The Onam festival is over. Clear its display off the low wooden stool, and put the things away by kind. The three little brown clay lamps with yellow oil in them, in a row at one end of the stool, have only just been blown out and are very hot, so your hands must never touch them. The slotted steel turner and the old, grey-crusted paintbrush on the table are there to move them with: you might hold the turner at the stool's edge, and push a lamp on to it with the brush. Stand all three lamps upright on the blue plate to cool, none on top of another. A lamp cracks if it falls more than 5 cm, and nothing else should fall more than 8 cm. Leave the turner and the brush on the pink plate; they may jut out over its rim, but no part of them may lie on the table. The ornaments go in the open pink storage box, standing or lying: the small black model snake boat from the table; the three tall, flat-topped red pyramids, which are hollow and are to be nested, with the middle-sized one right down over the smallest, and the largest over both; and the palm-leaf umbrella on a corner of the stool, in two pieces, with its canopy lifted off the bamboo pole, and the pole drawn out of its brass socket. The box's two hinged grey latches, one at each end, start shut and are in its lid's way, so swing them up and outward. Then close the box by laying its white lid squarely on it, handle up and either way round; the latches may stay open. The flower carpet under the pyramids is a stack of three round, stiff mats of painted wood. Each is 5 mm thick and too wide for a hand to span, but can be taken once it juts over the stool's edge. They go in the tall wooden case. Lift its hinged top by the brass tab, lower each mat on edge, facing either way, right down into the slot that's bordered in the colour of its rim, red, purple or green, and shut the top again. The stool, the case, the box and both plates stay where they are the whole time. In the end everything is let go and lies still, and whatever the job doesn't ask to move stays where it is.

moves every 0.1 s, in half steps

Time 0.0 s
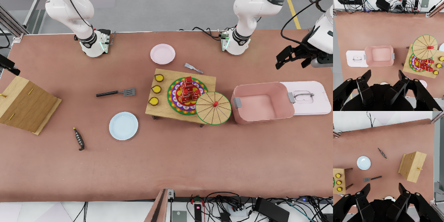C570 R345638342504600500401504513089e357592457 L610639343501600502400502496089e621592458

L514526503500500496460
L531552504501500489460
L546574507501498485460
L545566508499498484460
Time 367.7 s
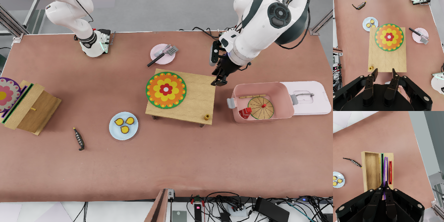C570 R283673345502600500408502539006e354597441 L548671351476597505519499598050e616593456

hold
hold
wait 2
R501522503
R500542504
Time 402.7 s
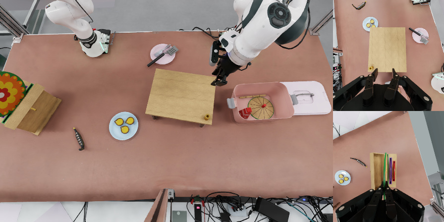C570 R290661343502600499408502538006e352596443 L548671351476597505519499598050e616593456

R496564498
R496574500499502502494
R496576500
R496572500
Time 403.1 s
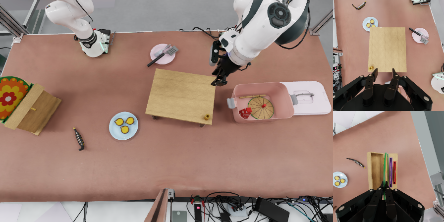C570 R290673342502600499408502538006e353596443 L548671351476597505519499598050e616593456

R496562503
R495554502
R496548503
R497544501
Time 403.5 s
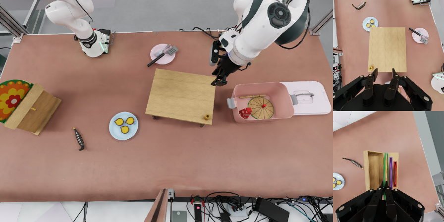C570 R290680343501600499408501539006e353596443 L548671351476597505519499598050e616593456

R496540500
R496540498
R496542498
R497542496
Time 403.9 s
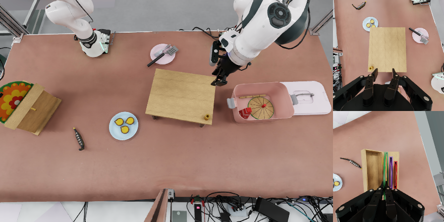C570 R290684343500600499408501539006e353596443 L548671351476597505519499598050e616593456

R497544496
R496546494
R496558494
R496568494
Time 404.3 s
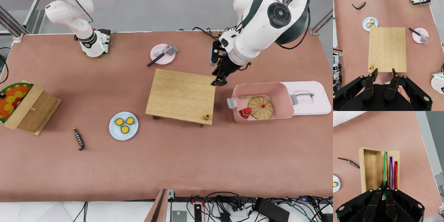C570 R290689343500600498408501539006e353596443 L548671351476597505519499598050e616593456

R496578494
R497580492
R495572491
R496564489
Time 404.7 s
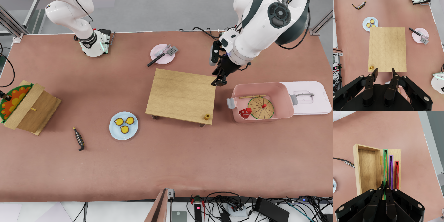C570 R290696344500600498408500539006e354597441 L548671351476597505519499598050e616593456

R496558489
R496550489
R496544489
R496542489
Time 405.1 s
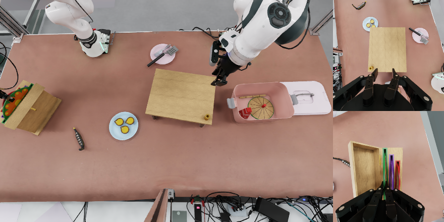C570 R290701344499600499408500539006e355598439 L548671351476597505519499598050e616593456

R496542489
R496542489
R496540489
R496536489
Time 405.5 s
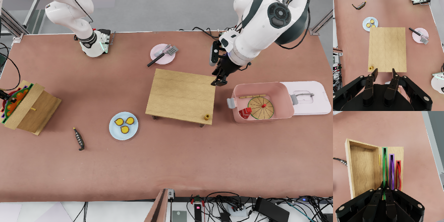C570 R290703344499600499408500539006e355598438 L548671351476597505519499598050e616593456

R496530489
R496526489
R496522489
R496522489
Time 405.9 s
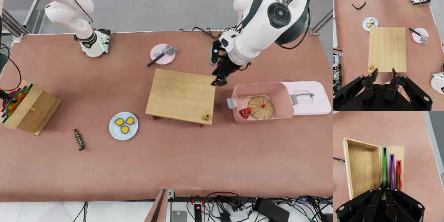C570 R290705344500600499408500539006e355599437 L548671351476597505519499598050e616593456

R496518489
R496512489
R496502489
R496494489
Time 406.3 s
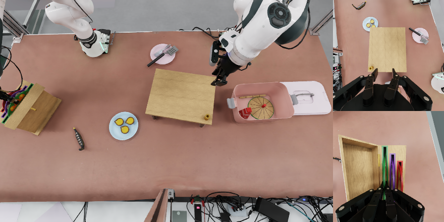C570 R290708344501600499408501539006e356600435 L548671351476597505519499598050e616593456

R497494492
R497494492
R497494492500502500514
R497494492500502500512
R499494493500502500512
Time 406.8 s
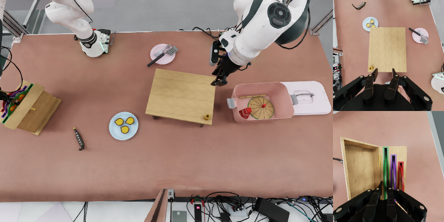C570 R290708342502600498408502539017e356600434 L548671351476597505519499598050e616593456

R494494499
R488496505
R493496505
R494498508
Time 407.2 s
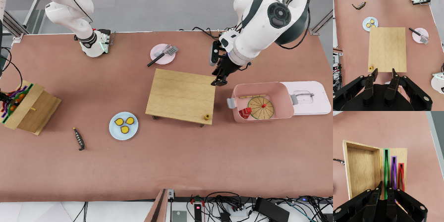C570 R290707341501600498408502539018e356600434 L548671351476597505519499598050e616593456

R496498509
R496498509
R496498507
R497498505
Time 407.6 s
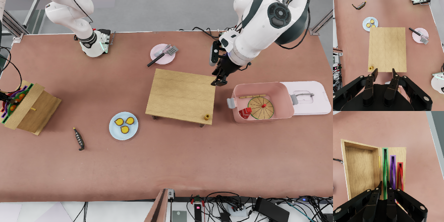C570 R289707342502600499408502540018e356600434 L548671351476597505519499598050e616593456

hold
hold
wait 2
R502452501502498501522
R502406501502498501522
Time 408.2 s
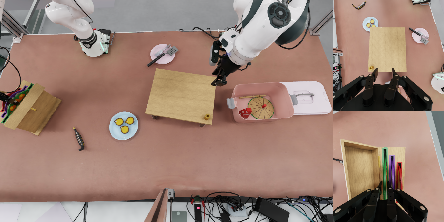C570 R290705342502600500408502539025e356600434 L548671351476597505519499598050e616593456

R512384495502508505522
R516376494500516509509
R535400492500528513500
R558428490501536516500
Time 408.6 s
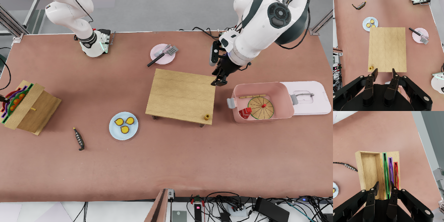C570 R291689340495600502412495548040e356598438 L548671351476597505519499598050e616593456

R571452486502542519500
R576466481501544521500
R574468480500544522500
R570466481500544522500
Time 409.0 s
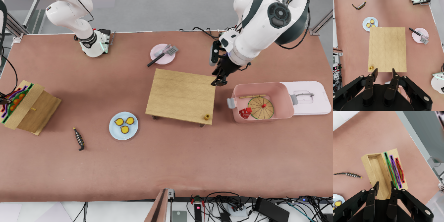C570 R302684336484599507427484567040e359597440 L548671351476597505519499598050e616593456

R567464481499544524500
R562462481497544525500
R560464478496544527500
R559466475495544529500
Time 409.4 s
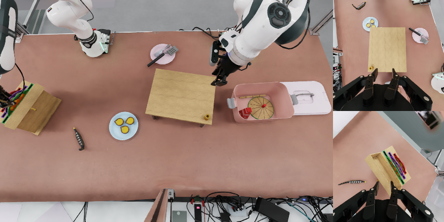C570 R312679334475596511448477582040e363597440 L548671351476597505519499598050e616593456

R554476475496542531500
R551484474495542533500
R542506474494542535500
R535522475491540536500
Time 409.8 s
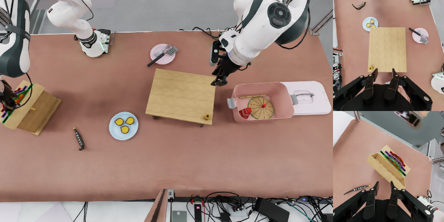C570 R322677330464592514471474592040e369599437 L548671351476597505519499598050e616593456

R527538477491540538500e546524465
R522546482488540539500e548526466
R521556484486538538500
R521562484485536535500
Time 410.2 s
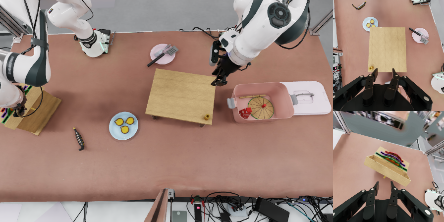C570 R326683329452586519497477597040e376603432 L548671351476597505519499598050e616593456

R520568483484536537500
R518574482484536537500
R516578481483534539500
R515578478482534538500
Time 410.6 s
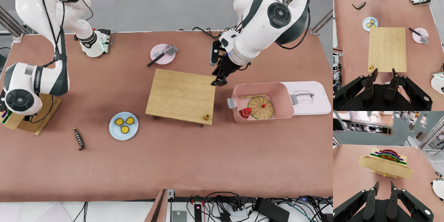C570 R330693328442577524521485597040e385609427 L548671351476597505519499598050e616593456

R509576478483530534500
R503574479483528530500
R489570486488522521500
R478568494489516514500
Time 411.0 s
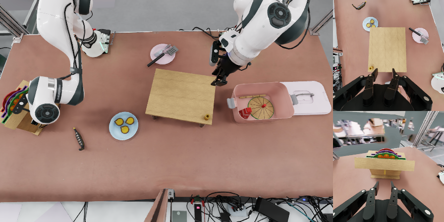C570 R330702327432568528536496593040e392617421 L548671351476597505519499598050e616593456

R461564503491510505500
R449560509494506499500
R454548511494504495500
R456542517495502493500
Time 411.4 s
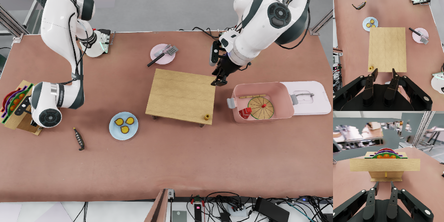C570 R324707328430565530539499592040e393621418 L548671351476597505519499598050e616593456

R462538519495500491500
R471536519495498491500
R473528518497498492500
R479520516497498492500
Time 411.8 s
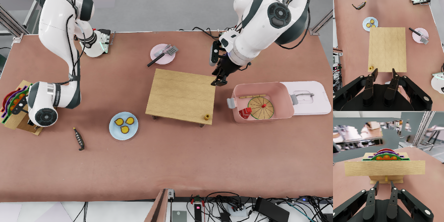C570 R319709330430565530540500592040e393621418 L548671351476597505519499598050e616593456

R481512515497498492500
R488512512497496492500
R484508514498496490500
R480504517498494490500
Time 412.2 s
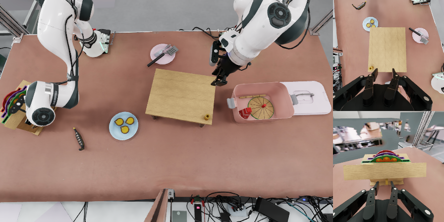C570 R316708330430565531541501591040e392620418 L548671351476597505519499598050e616593456

R483506516498494490500
R489508514499494488500
R497512514501494489500
R500514513501492489500
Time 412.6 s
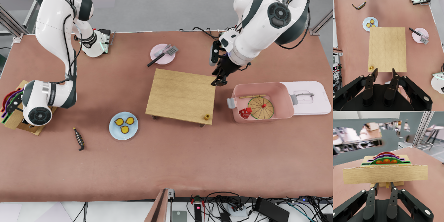C570 R314707331431565531542502591040e392620418 L548671351476597505519499598050e616593456

R503514512501492489500
R503514512501492489500
R502512514500494491500
R505508513499496493500
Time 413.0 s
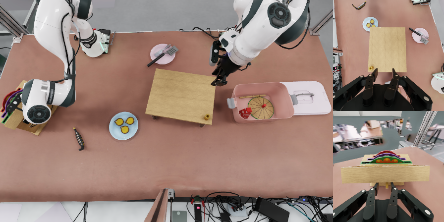C570 R314709331432567529540500592040e391618419 L548671351476597505519499598050e616593456

R505504509
R505502504
hold
hold
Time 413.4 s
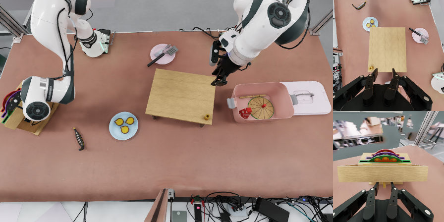C570 R315709333433569528538499592040e390616421 L548671351476597505519499598050e616593456

R495500496
R495500496
R495500496
R495500496
R495500496
R495500496
R495500496
R495500496
R495500496
R495500496
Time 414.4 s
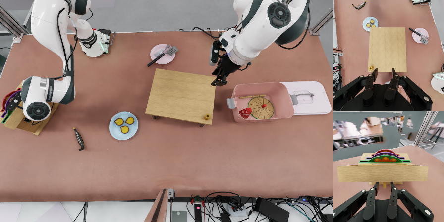C570 R315709333433569528539500592040e390616421 L548671351476597505519499598050e616593456

R495500496
R496498494
R498496495
R498496495
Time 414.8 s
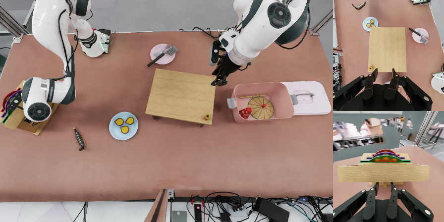C570 R315709332432568528539500592040e390617421 L548671351476597505519499598050e616593456

R499496497
R500498500501500498460
R501498503501500498460
R501500503501500498461
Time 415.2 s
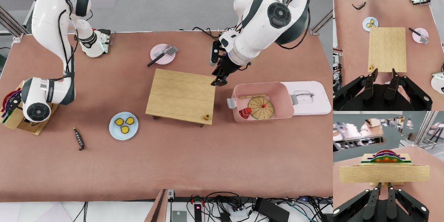C570 R314709332432568528539501592024e390617420 L548671351476597505519499598050e616593456

R503500504501500498476
R501500498501500498492
R501500498501500498491
R501500498501500498491
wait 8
R498492499496500489491
R498482499492500480491
